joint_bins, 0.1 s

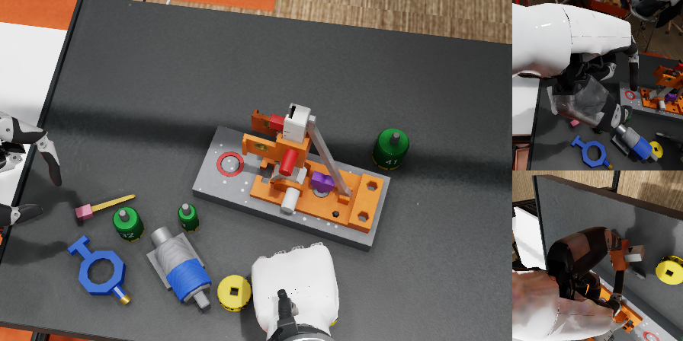R joints -46 -34 87 -31 -89 73 74, 238 -42 77, 2 -9 -100, 93 36 -2, 29, tips 11 81 183, 0 126 182, -11 82 116, -28 85 117, -46 87 119. L joints -53 86 -80 38 -62 -65 -43, 279 189 220, -14 -74 -65, -89 38 -24, 24, tips 6 -83 183, -4 -125 180, -16 -84 118, -33 -83 117, -51 -87 118. Camera 93 -33 765, 40 6 -91, 14 -99 0

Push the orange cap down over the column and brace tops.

128 128 128 128 128 128 127 0 128 128 128 128 128 128 128 128 128 128 128 128 128 128 128 128 128 128 128 128 128 128 73 128 128 128 128 128 128 128 128 128 128 128 128 128 128 128
